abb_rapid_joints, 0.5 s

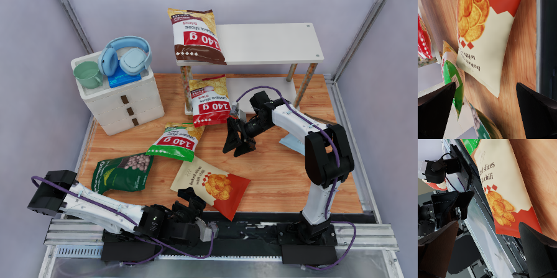R joints 23 107 79 -51 -57 5, 257 -42 146, -23 81 -55, 26 -49 -83, 83. L joints -102 61 27 -28 -47 25, 91 97 100, 64 -47 -61, -62 16 -77, 83. Camera -166 13 953, 51 2 -86, 2 -100 -2
T_ROB_R: MoveAbsJ [22.7,107.4,78.8,-51.0,-56.6,5.3], vmax, fine, tool0;
T_ROB_R: g_MoveTo 82.9;
T_ROB_L: MoveAbsJ [-101.9,60.6,27.1,-27.6,-46.6,24.8], vmax, fine, tool0;
T_ROB_L: g_MoveTo 82.9;

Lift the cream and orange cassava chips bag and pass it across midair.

T_ROB_R: MoveAbsJ [21.5,124.6,87.9,-76.9,-56.5,-28.6], vmax, fine, tool0;
T_ROB_R: g_MoveTo 83.2;
T_ROB_L: MoveAbsJ [-105.5,68.5,18.9,-12.6,-51.2,34.9], vmax, fine, tool0;
T_ROB_L: g_MoveTo 83.1;
